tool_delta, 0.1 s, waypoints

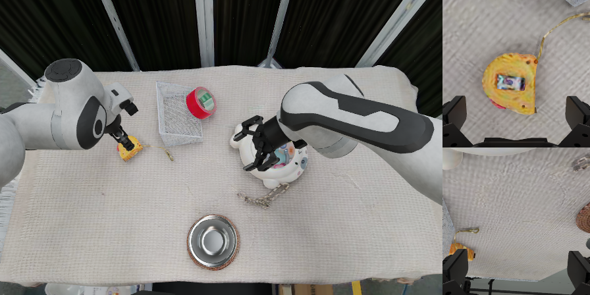R 53 706 270, -69 70 -20, 28 0 -96, 85. L -311 749 339, -1 100 1, 69 1 -72, 85. Camera 850, -1 93 38, 100 1 0

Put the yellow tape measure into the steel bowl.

R500500500500500500499 L499491501499500503501
